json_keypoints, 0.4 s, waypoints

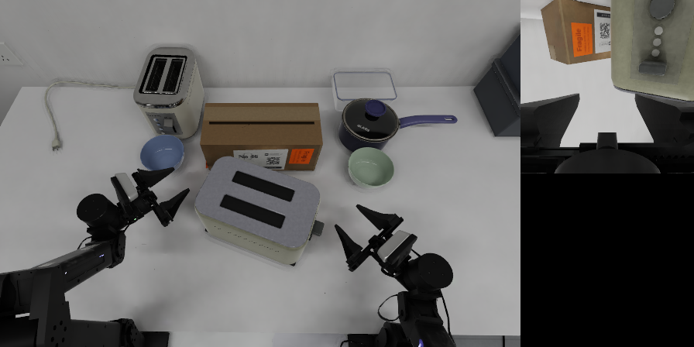R 265 -210 154, 76 65 -2, -65 76 2, 72. L 360 205 157, 61 -79 -2, 79 61 -2, 72. Camera 42 -11 789, 47 1 -88, 1 -100 -1
{"right": {"points": [173.9, -288.0, 156.3, 294.8, -244.6, 153.3, 234.9, -174.9, 155.0]}, "left": {"points": [286.3, 299.5, 159.4, 396.3, 233.1, 156.5, 323.4, 176.4, 158.3]}}

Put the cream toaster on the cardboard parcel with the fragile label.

{"right": {"points": [191.5, -283.2, 151.4, 281.3, -191.5, 150.4, 197.6, -155.0, 152.3]}, "left": {"points": [365.6, 314.9, 149.3, 429.3, 203.4, 146.7, 339.2, 189.3, 149.3]}}
